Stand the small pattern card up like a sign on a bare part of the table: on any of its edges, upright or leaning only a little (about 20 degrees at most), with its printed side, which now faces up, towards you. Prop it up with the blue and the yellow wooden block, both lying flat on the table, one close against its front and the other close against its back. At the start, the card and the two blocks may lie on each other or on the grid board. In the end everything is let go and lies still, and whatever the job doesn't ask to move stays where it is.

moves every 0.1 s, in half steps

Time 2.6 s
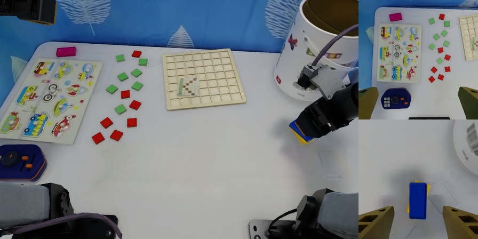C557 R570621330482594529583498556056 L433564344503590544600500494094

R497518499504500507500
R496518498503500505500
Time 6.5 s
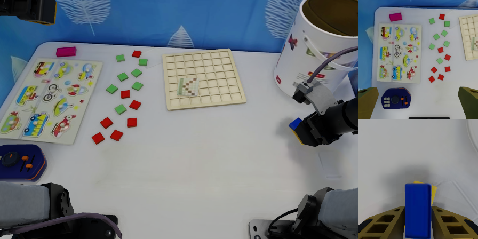C557 R570631329480593531584500555027 L433564344503590544600500494094

R500466500
R503438505
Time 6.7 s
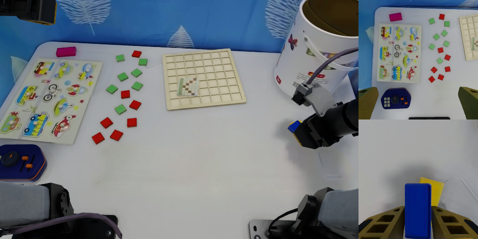C557 R568630327478594527584504555027 L433564344503590544600500494094

R511414519509500495490
R490408527512484493490
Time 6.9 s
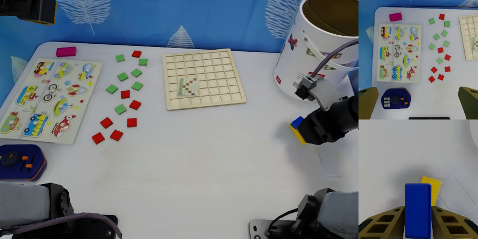C557 R569624327478594528584503555027 L433564344503590544600500494094

R464414522510470494490
R436446518509460495490
